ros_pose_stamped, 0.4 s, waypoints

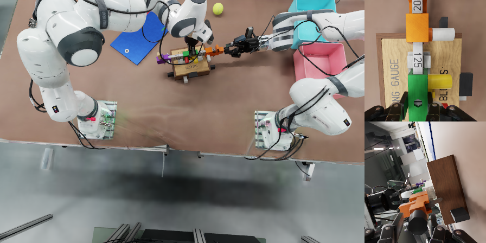R 399 -217 109, -24 97 1, -29 -6 -95, 42. L 347 -6 132, 0 1 -100, -97 -24 0, 28. Camera -246 9 1035, 22 1 -98, 6 -100 0
right_pose: {position: {x: 0.3990, y: -0.2172, z: 0.1087}, orientation: {x: -0.703, y: 0.022, z: 0.192, w: 0.685}}
right_gripper: {position: 0.0416}
left_pose: {position: {x: 0.3467, y: -0.0057, z: 0.1324}, orientation: {x: -0.789, y: 0.614, z: 0.004, w: 0.002}}
left_gripper: {position: 0.0284}

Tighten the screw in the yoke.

right_pose: {position: {x: 0.3991, y: -0.2193, z: 0.1088}, orientation: {x: -0.665, y: -0.235, z: -0.065, w: 0.706}}
right_gripper: {position: 0.0412}
left_pose: {position: {x: 0.3467, y: -0.0057, z: 0.1324}, orientation: {x: -0.790, y: 0.614, z: 0.003, w: 0.002}}
left_gripper: {position: 0.0000}
